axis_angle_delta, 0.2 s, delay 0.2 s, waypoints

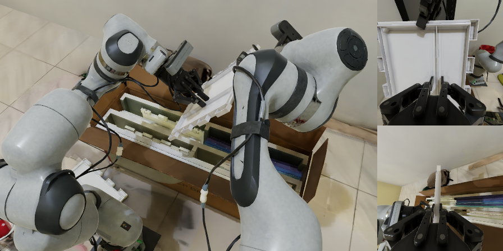R 446 -12 749, 41 52 -75, 3 -83 -56, 17. L 406 87 634, 3 -82 -57, -100 -4 0, 25. Camera -109 -115 1282, 52 25 -82, 44 -90 0

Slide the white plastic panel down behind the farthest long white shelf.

right position: 0.0 0.0 0.0; rotation: 0.58 0.68 0.45 0.4; gripper: 0.0
left position: 0.3 4.9 2.8; rotation: 0.10 -0.78 -0.62 0.3; gripper: 5.0
